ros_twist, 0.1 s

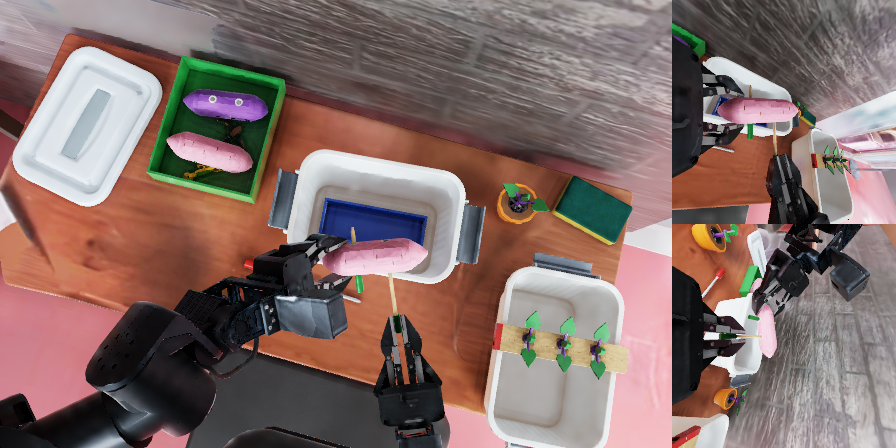R 240 -47 170, 91 40 -8, 41 -91 6, 9. L 303 55 177, 56 -51 -65, -83 -38 -41, 42. Camera 203 27 1049, 17 5 -99, 27 -96 0

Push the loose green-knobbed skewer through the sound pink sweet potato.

right_twist: {linear: {x: 0.005, y: -0.001, z: 0.004}, angular: {x: 0.00, y: 0.00, z: 0.00}}
right_gripper: {position: 0.000}
left_twist: {linear: {x: 0.000, y: 0.000, z: 0.000}, angular: {x: 0.00, y: 0.00, z: 0.00}}
left_gripper: {position: 0.000}
